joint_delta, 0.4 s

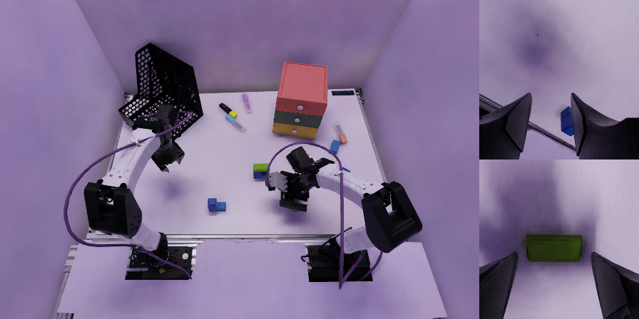R joints 28 81 44 -41 -17 -54, 201 -171 24, 4 34 -94, 99 -10 0, 82. L joints -11 88 78 -69 -14 -51, 285 268 149, 23 22 -95, 67 -75 -1, 43. Camera -185 8 952, 52 2 -86, 0 -100 -2

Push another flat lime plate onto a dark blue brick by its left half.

R506509497512507511501 L500500500500500500501
